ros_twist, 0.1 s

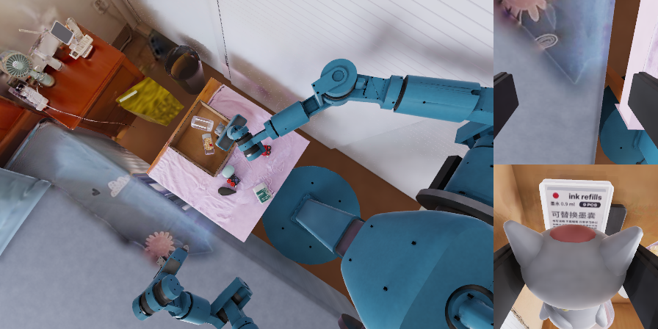R 607 -86 75, 29 -2 -96, -1 100 -3, 55. L 467 427 188, 2 0 -100, 3 -100 0, 72. Camera 429 21 1052, 3 -4 -100, -83 -56 0

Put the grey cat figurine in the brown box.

right_twist: {linear: {x: -0.003, y: -0.015, z: -0.001}, angular: {x: -0.03, y: 0.01, z: -0.01}}
right_gripper: {position: 0.041}
left_twist: {linear: {x: 0.000, y: 0.000, z: 0.000}, angular: {x: 0.00, y: 0.00, z: 0.00}}
left_gripper: {position: 0.072}
